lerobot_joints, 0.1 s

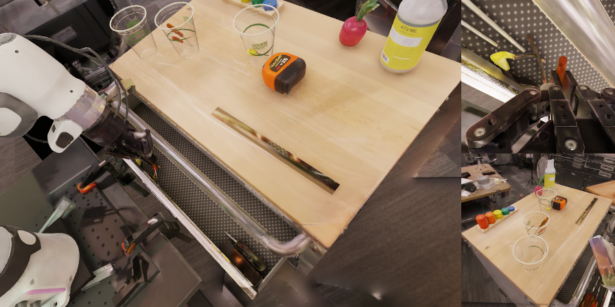R joints -50 -74 113 -164 95 128 107, 299 47 -65, 13 -28 -95, 69 -67 29, 9. Camera 320 -372 451, 20 46 -86, 71 -68 -20
{"j1.pos": -49.9, "j2.pos": -74.0, "j3.pos": 113.1, "j4.pos": -163.6, "j5.pos": 95.3, "j6.pos": 127.6, "j7.pos": 107.4, "grip.pos": 10}

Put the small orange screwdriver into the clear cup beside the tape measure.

{"j1.pos": -50.3, "j2.pos": -73.7, "j3.pos": 112.5, "j4.pos": -163.9, "j5.pos": 95.9, "j6.pos": 127.1, "j7.pos": 105.7, "grip.pos": 0}
